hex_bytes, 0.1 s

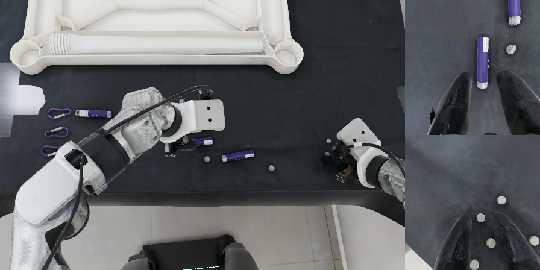R 272 701 153, -38 82 43, 76 1 65, 19. L -3 667 179, 37 93 1, 10 -2 -99, 26. Camera 719, 3 96 26, 100 -3 0

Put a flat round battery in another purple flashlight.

7F4800814800800800C0380F8008307FC80481FA89
